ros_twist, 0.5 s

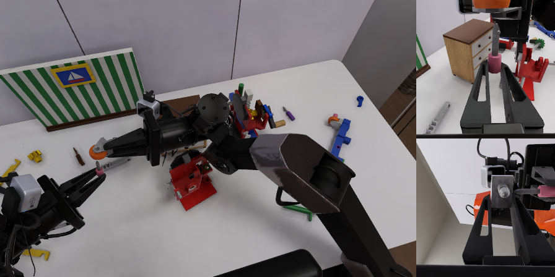R 327 131 247, -16 96 21, -12 19 -97, 18. L 311 172 195, 50 -86 -4, -86 -50 0, 11. Camera 58 25 663, 51 -13 -85, -26 -97 0

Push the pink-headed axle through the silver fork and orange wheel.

right_twist: {linear: {x: 0.000, y: 0.000, z: 0.000}, angular: {x: 0.00, y: 0.00, z: 0.00}}
right_gripper: {position: 0.000}
left_twist: {linear: {x: 0.010, y: -0.010, z: 0.003}, angular: {x: 0.00, y: 0.05, z: 0.02}}
left_gripper: {position: 0.000}
